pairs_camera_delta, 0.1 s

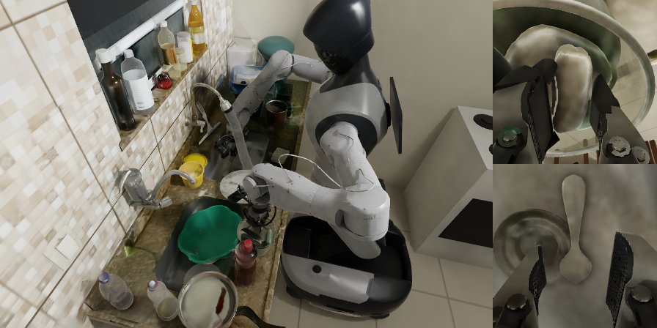R -98 -26 1491, -23 86 46, -80 -43 41, 41. L 45 225 1050, -1 71 71, 74 -47 48, 19. Camera 1129, 1 -71 -71

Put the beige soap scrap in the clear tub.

R: position x=-4 y=+13 z=-3 rotation rx=+0.0 ry=-0.2 rz=-1.0 grip=+1 | L: position x=+0 y=+0 z=+1 rotation rx=-0.2 ry=+0.0 rz=-0.1 grip=+11
